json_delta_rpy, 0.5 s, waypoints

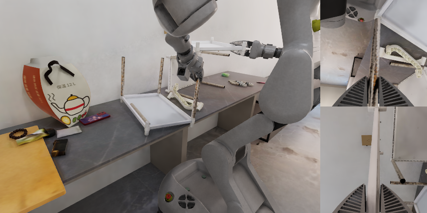R 366 -345 389, 94 32 9, 8 3 -100, 29. L 310 29 256, 22 -71 -67, 95 31 -1, 21. Camera -281 782 503, 70 -59 -39, -65 -76 0

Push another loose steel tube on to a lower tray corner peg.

{"right": {"position": {"x": 0.1, "y": -0.1, "z": -0.3}, "rotation": {"roll": 0.0, "pitch": 0.0, "yaw": 0.1}, "grip": 0.00}, "left": {"position": {"x": 1.9, "y": 1.7, "z": -1.5}, "rotation": {"roll": 0.5, "pitch": -0.3, "yaw": 0.2}, "grip": 0.11}}
